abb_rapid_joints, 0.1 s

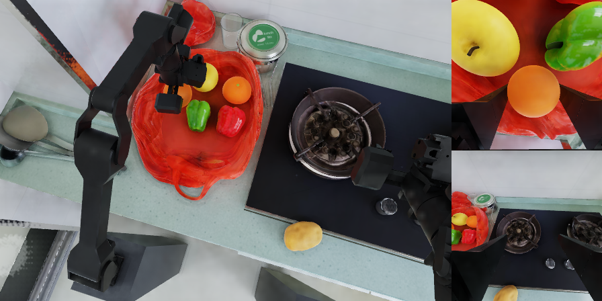R joints 1 70 73 -44 -1 -1, 355 -255 274, 75 2 -66, 3 -100 1, 86. L joints -3 142 130 -79 1 77, 476 235 47, -1 -1 -100, -99 -17 1, 71. Camera 138 -3 752, 29 9 -95, 27 -96 -1
T_ROB_R: MoveAbsJ [0.8,70.4,72.9,-43.6,-0.6,-1.1], vmax, fine, tool0;
T_ROB_R: g_MoveTo 86.0;
T_ROB_L: MoveAbsJ [-2.8,141.7,129.6,-78.5,0.5,77.4], vmax, fine, tool0;
T_ROB_L: g_MoveTo 70.8;

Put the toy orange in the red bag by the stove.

T_ROB_L: g_MoveTo 30.3;
